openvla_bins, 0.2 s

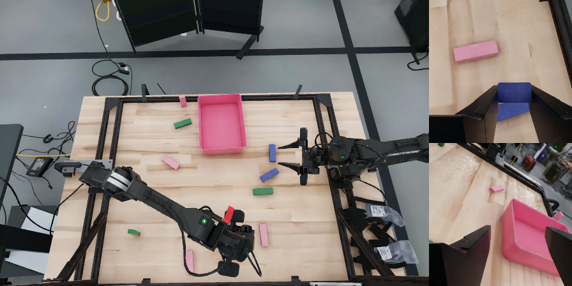R 224 42 919, -93 0 36, -4 -99 -11, 46. L 86 320 862, 53 42 73, -15 90 -41, 23. Camera 1036, -1 -42 -91

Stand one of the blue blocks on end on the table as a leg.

125 130 142 164 172 96 142 120 84 138 128 125 123 39
